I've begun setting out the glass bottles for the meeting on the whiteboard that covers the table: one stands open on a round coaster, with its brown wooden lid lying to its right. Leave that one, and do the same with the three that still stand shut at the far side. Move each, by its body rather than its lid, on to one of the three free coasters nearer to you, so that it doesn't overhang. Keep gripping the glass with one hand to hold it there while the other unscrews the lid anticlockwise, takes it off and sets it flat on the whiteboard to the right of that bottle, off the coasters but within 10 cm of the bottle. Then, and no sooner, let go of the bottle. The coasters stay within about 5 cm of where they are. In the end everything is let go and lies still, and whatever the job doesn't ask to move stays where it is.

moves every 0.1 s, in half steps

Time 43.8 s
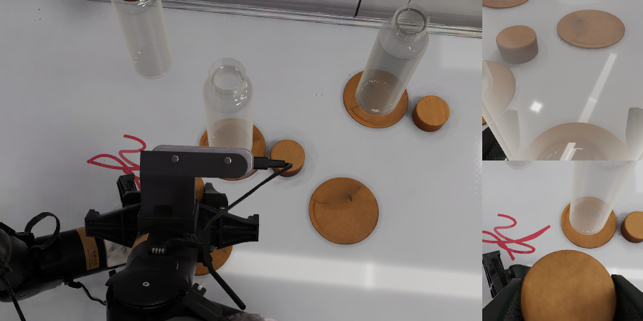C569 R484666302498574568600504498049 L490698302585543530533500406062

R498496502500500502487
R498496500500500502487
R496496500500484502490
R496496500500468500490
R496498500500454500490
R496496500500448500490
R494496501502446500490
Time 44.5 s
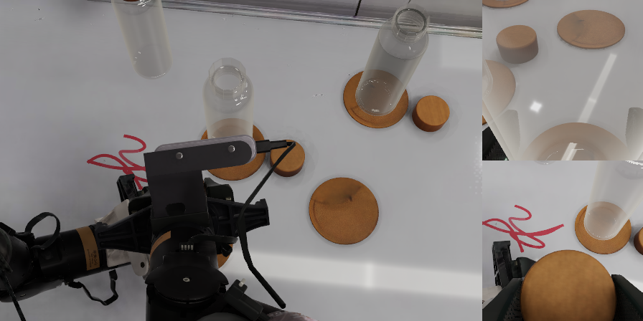C569 R483666302484574566598505519049 L490698302585543530533499406062

R494496499502444498490
R494496499502444500490
R494496497502444500490
R494496497502446502490
R494494497502446502490
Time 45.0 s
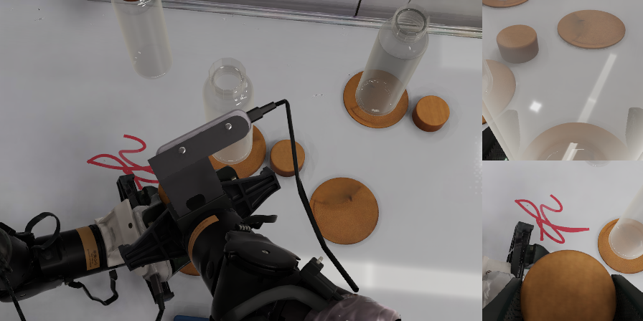C569 R483666302462574555585504553049 L490698303585543530534499406062

R494494497502448502490
R494494497502448502490
R494494497502448504490
R494494497502448504490
R496496496502448504490
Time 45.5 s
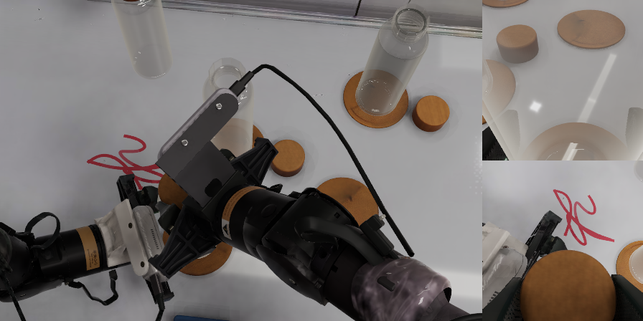C569 R482666301445575537560505580049 L490698302585543530533499406062

R496496496502448504490
R493494495502448502490
R493494495502448502490
R493494495502448502490
R494494497500448502490
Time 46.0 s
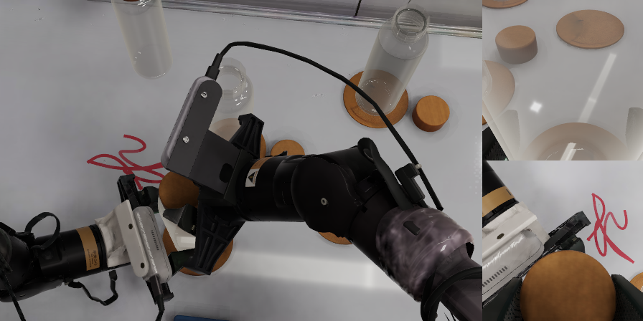C569 R482666300435575516528504596049 L490698302585543530533500406062

R494494497500448504490
R493494495500448504490
R493490495500450504490
R493486495500450502490
R496474496500466504490
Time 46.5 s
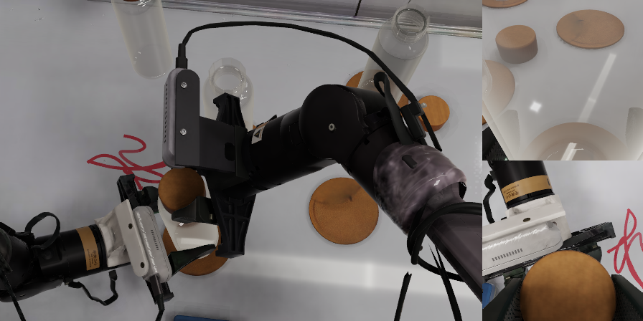C569 R483666299434575494496505600049 L490698302585543530533499406062

R496466496500482504490
R494466499500494504490
R494464501500500504490
R494468501500504504490
R494468501500506504490
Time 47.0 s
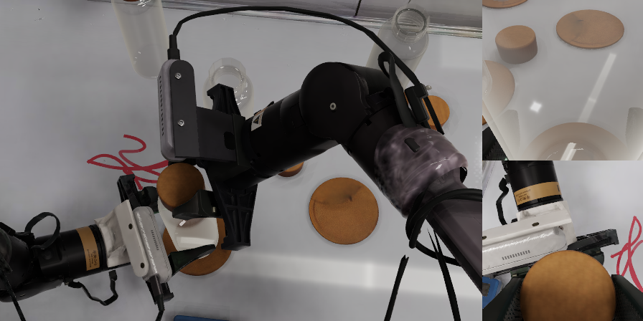C569 R483662299434574488489506599049 L490698302585543530533499406062

R494466501503506506490
R496462500505506506490
R496460500507506505490
R496464502504504504490
R494470503504502504490
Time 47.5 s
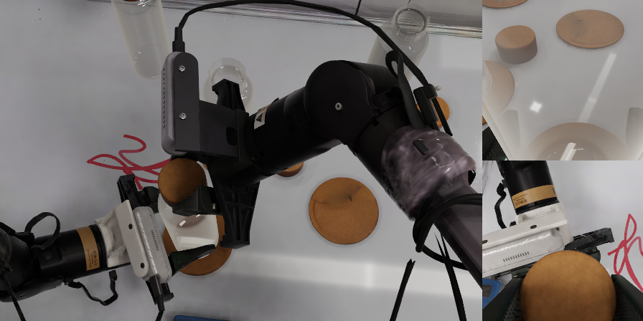C569 R483659300434575491494507600049 L490698302585543529533500406062

R492474501505502506490
R492478499505500506490
R492480499505500506490
R492480497503500506490
R492480497503500506490
R492480497505500506490
R492480499505500506490
R492480499505500506490
R492480497503500506490
R492480497503500506490
R492480497503500506490
R492480499505500506490
R508478497505512506490
R524478498504522504490
R544484498504534502490
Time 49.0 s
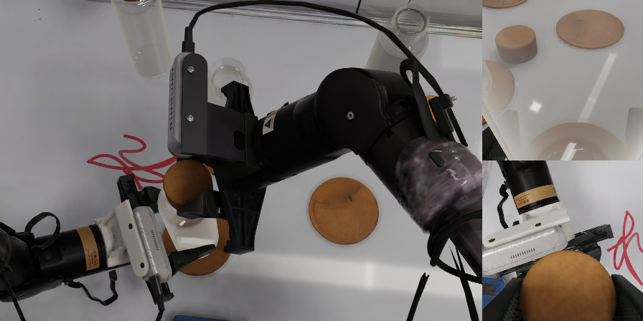C569 R486657298434575495499506600049 L490698302585543530533499406062

R555490503506542499490
R559500506506548499490
R561506510506550499490
R555518511508550497490
R551530511508550497490
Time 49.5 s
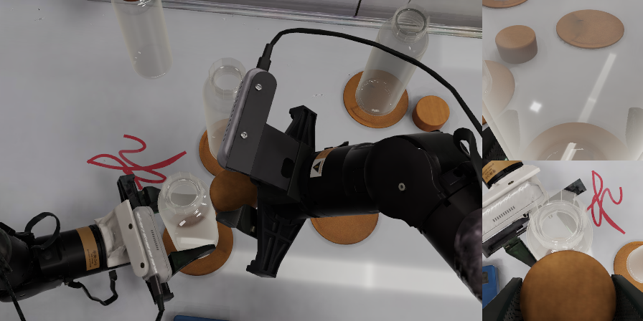C569 R498660297439578516530504595049 L490698302585543530533499406062

R539546512510548497490
R529556511510548499490
R519566510512544501490
R513570511512540503490
R507560511514532503490
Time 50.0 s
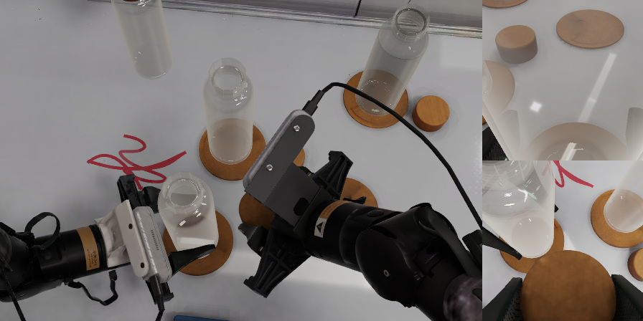C569 R505675297451579536557499582049 L490698302585543530533499406062

R503560512513524505490
R499568510513518507490
R497576508511514507490
R495578507507508509490
R492578505505502512490
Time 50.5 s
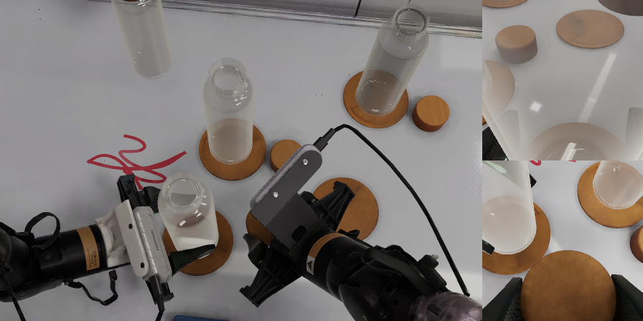C569 R506689298455577544567496574049 L490698302585543530533499406062

R490576505503496512490
R488576501498490516490
R488572501496486517490
R488562499494486517490
R488538499495490513490
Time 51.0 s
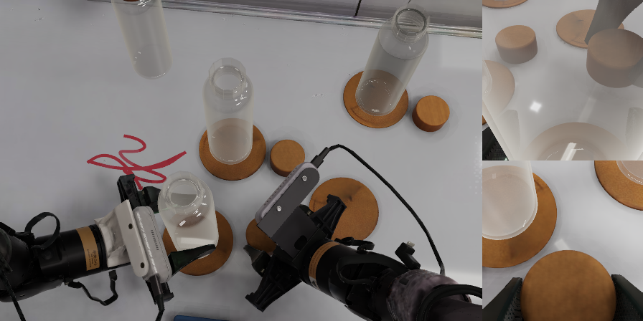C569 R506706299449576541564501577049 L490698302585543530533499406062

R488530499499494510490
R486528501501496508490
R488528503503498506490
R492522505
R492516505
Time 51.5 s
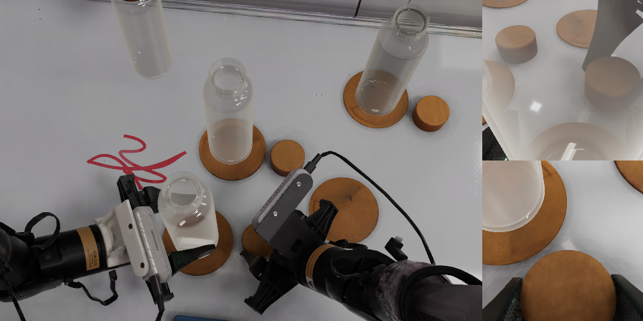C569 R505713298446575538561504579049 L490698302585543530533499406062

R492510505
R494510505
R494512503
R494508503503500506490
R494506503
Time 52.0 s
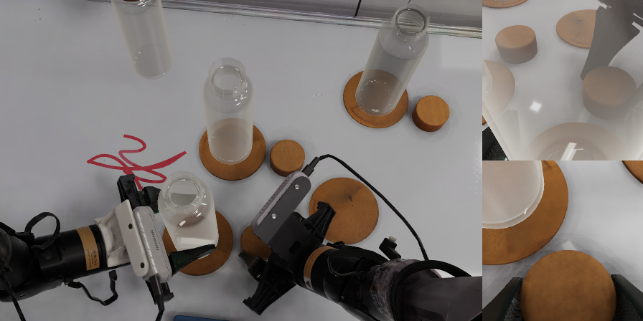C569 R504716298446575538561504579049 L490698302585543530533499406062

R496506502
R496506502500500504526
R498506502500500504526
R498504502500500502518
R496498504
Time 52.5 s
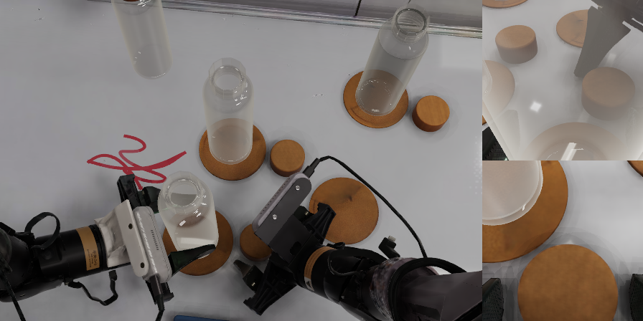C569 R504717298445575537561505579074 L490698302585543530533499406062

R496496504
R496496502
R494496503
R496498504
R496496504
R496496502
R496496504
R496496504
R496498502
R494496505
R496496504
R496496504
R496496504
R496498504
R496496504
R494496503
R504468498 L500500500500500500539
R511440491502502504500 L500500500500500500539
R515440488 L500498500500500500529
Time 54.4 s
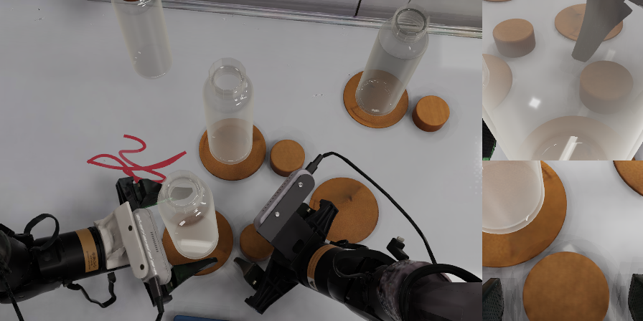C569 R505712298444574539561504579074 L489699302585544529533499406095

R528440483500510500500 L484492498502506498510
R538438480498518496500 L467490491502514498500
R548430477498524496500 L452488487502518498500
R534452483498518496500 L469486489502514496500
R534454479500518498500 L464486498504510496500
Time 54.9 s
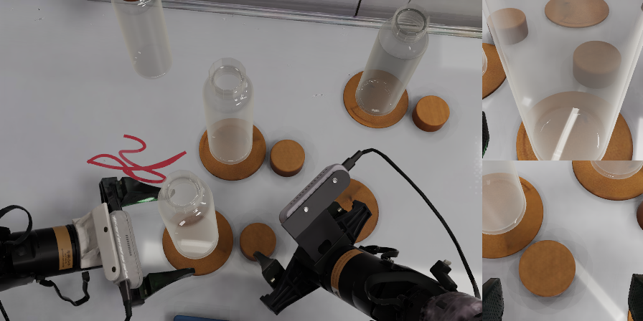C569 R512699297450574545570504572074 L483700300586545522526499403100

R538448476500520498500 L453484511504508496500
R548436473500526498500 L437482518504506498500
R536454480498522500500 L457482512504506496500
R538456480498522500500 L465484530506496495500
R542450476498524500500 L465486550510486497500
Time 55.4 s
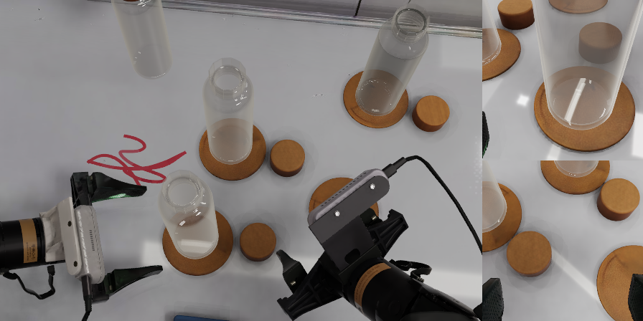C569 R520687294459574554580500560074 L473699301587546520523499403100

R548438473498528500500 L456484569510478497500
R534456479498522502500 L467484557510484497500
R534450483500522504508 L476484559510482495500
R536440482502522504508 L480486564508476495500
R544426482502524504505 L481486572508472495500
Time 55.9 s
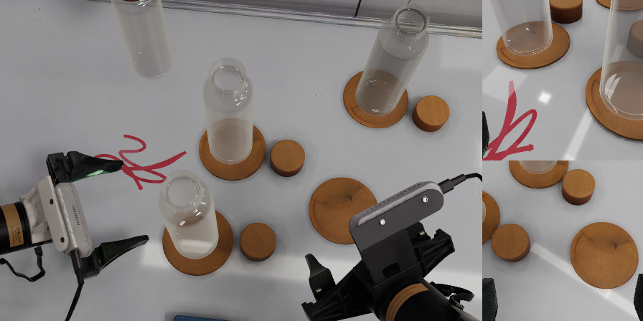C569 R529677289469574560589501545081 L466698311583545533536502407100

R531446487500518504500 L486488560506478495500
R532446483500518504500 L488490561506478495500
R536440480501520506500 L490492563504474496500
R544428478501526506500 L489492571504470496500
R532446483501520506500 L493492555504478496500
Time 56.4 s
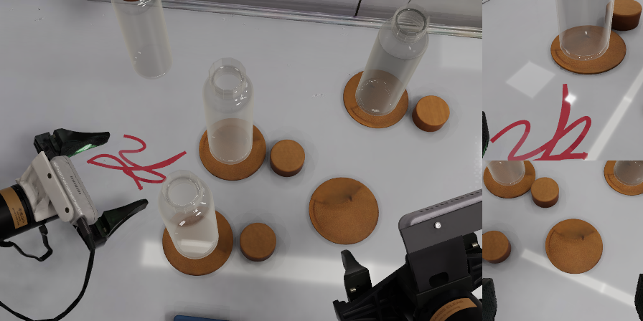C569 R537666287476573564594501533082 L464697321577543546550503413100

R532448481501518506500 L493492555504478496500
R540442480503520506500 L494494559502476496500
R548428479503522506500 L495492567501472494500
R535446485502516504500 L495492553501478494500
R519470490502508502500 L494490565503472494500
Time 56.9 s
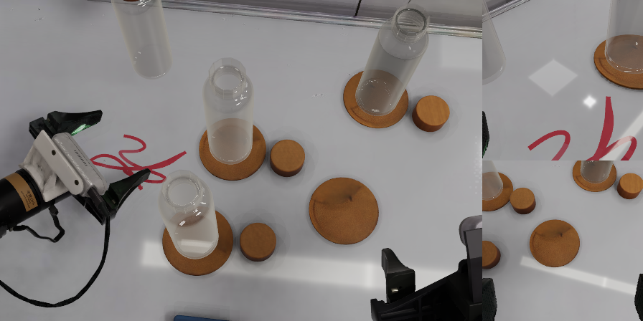C569 R545654283483572568598505518082 L462697331569542558564502423100

R506486495 L493490577503466494500
R500492500 L494490565503472494500
R498492500 L492490565503470492500
R496492500 L494490563503472492500
R498492500 L494490563503472492500
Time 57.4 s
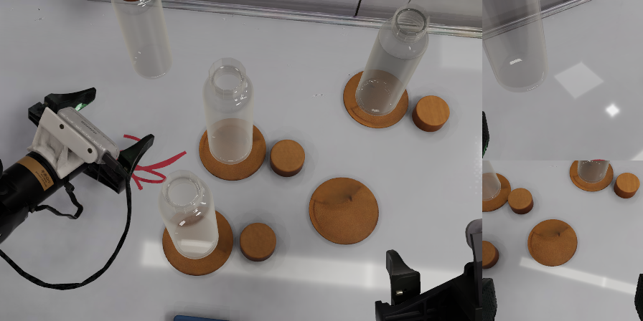C569 R545654282484572568598505518082 L460697342558541571577501437100

R498492500 L495490549503480494500
R498492500 L496490543503482494500
R498492500 L498490538503484494500
R498492500 L500490538503484494500
R498492500 L499490534504486496500
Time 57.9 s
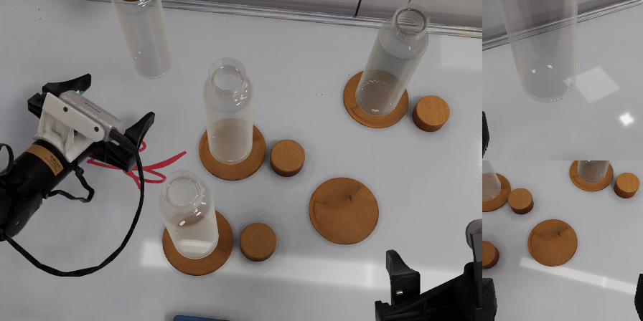C569 R545654282484572568598505518082 L459697349550540577584499446100

R498492502 L499490532506488495500
R498492502 L499488532506488495500
R498494500 L499488532506488495500
R498496500 L501488528506490497500
L502488522506494497500
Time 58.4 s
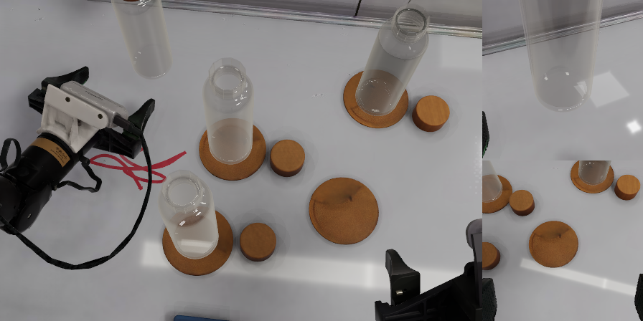C569 R545653282484571568598505518082 L458697352545539580588498452100

L502490516
L503490514
L503488514
L503488514
L503488514
L503488514
L503488514
L503488514
L503490510
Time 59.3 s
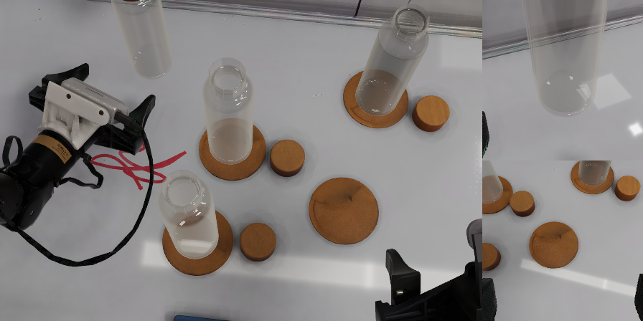C569 R545653282483571569598505518082 L458697354544538581588498453100

L503492506
L502494504
L500496502
L500496502
L500496502
L500494502
L500494502
L500496502
L500496502
L500496502
L500494502
L515500527
L527506554
L535508569
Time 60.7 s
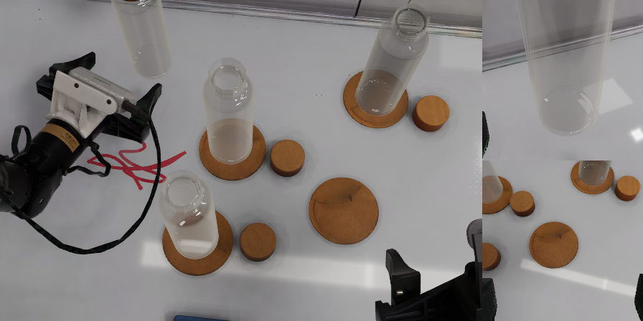C569 R545653282483571569598505518082 L461697359545536582588499453100

L532512563
L527512552
L517508532
L515506527
L512504525
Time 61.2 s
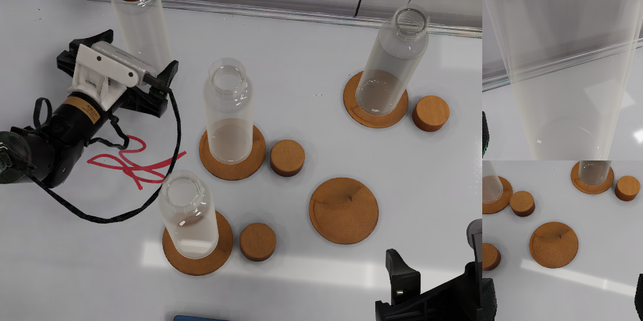C569 R545653282483571569598506518082 L466699369545536582588500452100

L512502525
L512502521
L510502517
L510502515
L510502515
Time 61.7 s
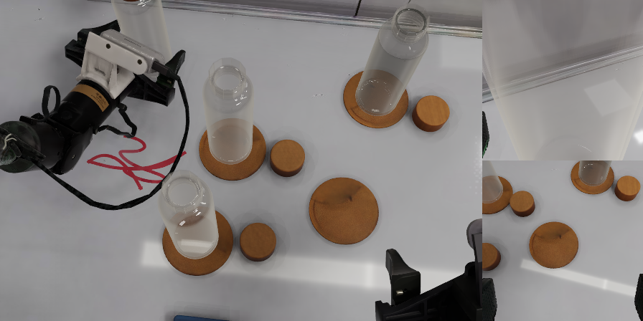C569 R545653282483571569598505518082 L468699373544537582588500452100

L508502515
L507500513
L505500508
hold
hold
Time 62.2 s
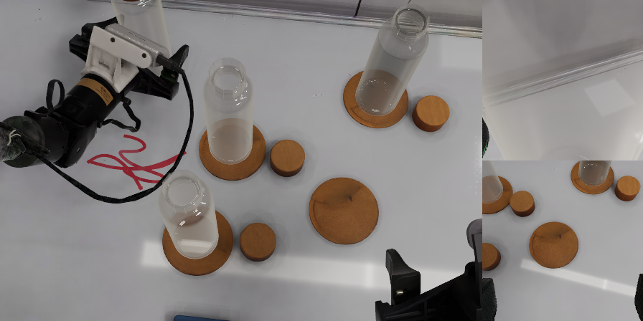C569 R545653282483571569598505518082 L469699375544537582588500452100

hold
hold
hold
hold
hold
hold
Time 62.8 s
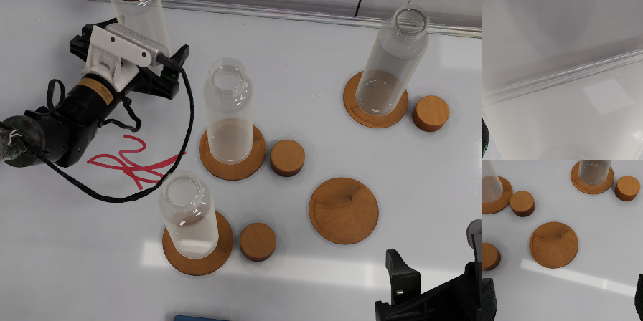C569 R545653282483571569598505518082 L469699375544537581588499453100

L498500500500500500482
L500500500500500500482
L500500500500500500460
L500500500500500500462
L500500500500500500476
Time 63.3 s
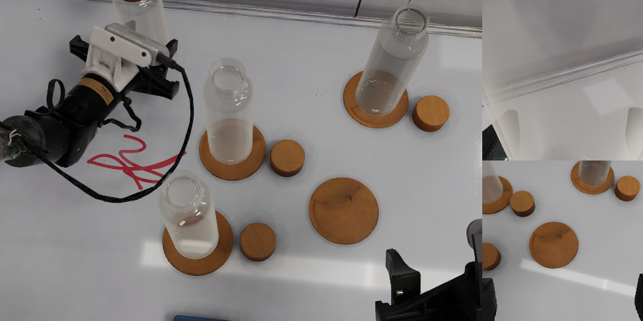C569 R545653282483571569598505518082 L469699375544537582588498453062

L500500500500500500484
L500500500500500500484
L500500500500500500484
L502470504506500497490
L505440508512500495490
L505434510512500495490
L517412510512500495490
L531390511514500495490
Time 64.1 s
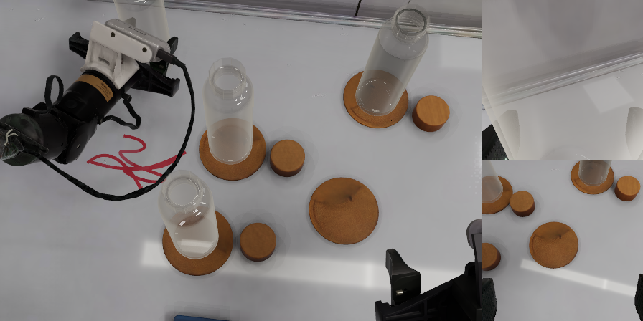C569 R545653282483571569598505518082 L470696375544539581588498453062

L541378512513500493490
L550374519516500494490
L553376525514500495490
L553380527514498497490
L536404521512500497490
